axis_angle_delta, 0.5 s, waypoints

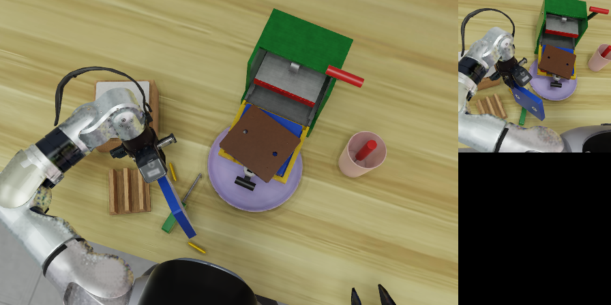R 126 -242 162, 82 40 -42, -44 90 0, 39. L 220 168 144, -23 -28 -93, 72 -69 3, 16. Camera 73 -18 978, 25 8 -97, 31 -95 0

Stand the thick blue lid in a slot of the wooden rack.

right position: 0.0 0.0 0.0; rotation: 0.76 -0.32 -0.56 0.1; gripper: 4.0
left position: -1.0 6.8 0.3; rotation: 0.46 -0.52 -0.72 31.0; gripper: 0.0
